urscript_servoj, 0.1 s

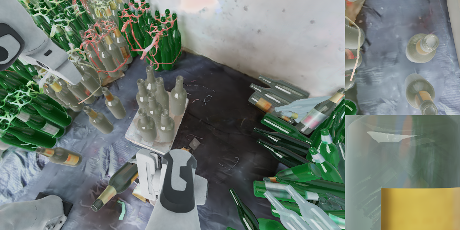R joints 10 -9 -1 -167 90 109 21, 280 -63 217, -3 95 -30, -67 -25 -70, 66. L joints 2 -11 -5 -123 -1 112 54, 492 249 405, 0 1 -100, -20 -98 0, 51. Camera 269 -223 866, 39 12 -91, 30 -95 0
servoj([0.1756, -0.1525, -0.0107, -2.9076, 1.5688, 1.9051, 0.3623]) # right
rq_move(38) # right
servoj([0.0301, -0.1973, -0.0877, -2.1515, -0.0159, 1.9527, 0.9407]) # left
rq_move(87) # left

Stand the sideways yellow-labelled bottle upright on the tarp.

servoj([0.2705, 0.0273, 0.0648, -2.8637, 1.8555, 1.7900, 0.4154]) # right
rq_move(171) # right
rq_move(85) # left
